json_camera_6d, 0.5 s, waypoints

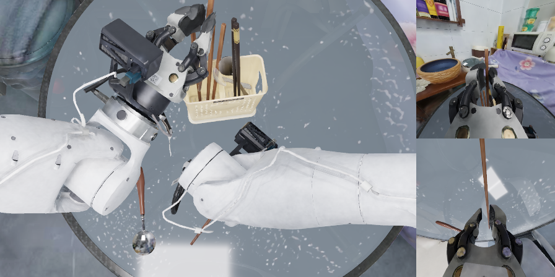R 31 106 905, 6 15 99, 75 64 -14, 16. L -4 -156 622, 59 -81 -4, 79 59 -17, 6. Camera 943, 0 -22 -97
{"right": {"position": [0.031, 0.106, 0.905], "rotation": [0.655, -0.752, 0.080, 0.754, 0.641, -0.144], "gripper": 0.016}, "left": {"position": [-0.004, -0.156, 0.622], "rotation": [-0.165, -0.070, -0.984, 0.791, 0.587, -0.174], "gripper": 0.006}}

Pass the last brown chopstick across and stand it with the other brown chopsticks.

{"right": {"position": [0.033, 0.113, 0.929], "rotation": [0.614, -0.784, 0.094, 0.788, 0.601, -0.135], "gripper": 0.017}, "left": {"position": [-0.005, -0.156, 0.622], "rotation": [-0.170, -0.067, -0.983, 0.792, 0.584, -0.177], "gripper": 0.000}}
